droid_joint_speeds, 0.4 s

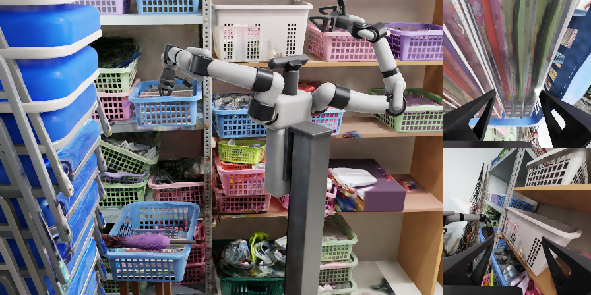R joints -152 128 -54 -132 119 53 -16, 103 -193 915, 88 43 20, 36 -88 31, 89. L joints -103 50 -81 -72 2 -20 -85, 535 281 550, 11 18 -98, -84 54 1, 79. Torso joints 706. Base. Camera -1290 1221 1061, 78 -53 -34, -56 -83 0

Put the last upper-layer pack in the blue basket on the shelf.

[0.00, 0.00, 0.00, 0.00, 0.00, 0.00, 0.00, 0.01, -0.08, 0.05, 0.09, 0.03, 0.09, -0.06, -0.01, 0.12, 0.000, 0.000, 0.000, 0.000]
